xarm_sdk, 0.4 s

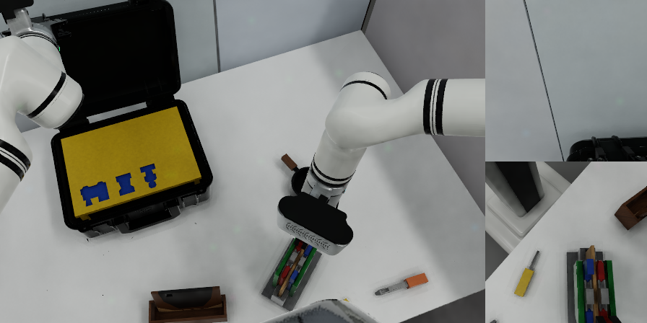R 283 -171 113, -11 13 -99, 78 63 0, 7. L 685 134 344, 85 8 -52, 3 -99 -10, 25. Camera 90 12 841, 45 -17 -88, -35 -94 0
right.set_servo_cartesian([282.8, -170.6, 113.0, -179.8, -9.9, 128.8])
right.set_gripper_position(94)
left.set_servo_cartesian([685.4, 133.9, 344.0, -168.9, -58.1, -7.5])
left.set_gripper_position(339)

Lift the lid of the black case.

right.set_servo_cartesian([283.0, -170.5, 128.0, -179.8, -10.0, 128.8])
right.set_gripper_position(0)
left.set_servo_cartesian([683.5, 135.2, 339.4, -169.2, -57.6, -6.6])
left.set_gripper_position(582)
